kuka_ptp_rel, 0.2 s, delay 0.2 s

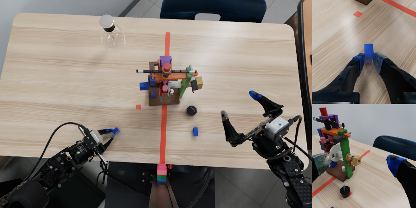R joints -26 52 -7 89 32 26 38, 277 -198 230, 81 59 0, 59 -81 -1, 92. L joints 9 -49 43 61 -16 -18 -38, 189 177 29, 58 -65 -50, -75 -66 -1, 14. Camera 143 19 762, 22 1 -98, 6 -100 0

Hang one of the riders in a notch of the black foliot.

R: GRIP(92.1)
L: PTP_REL {A1 6.25, A2 -6.59, A3 -2.66, A4 10.76, A5 -3.92, A6 4.29, A7 2.54}
L: GRIP(0.0)
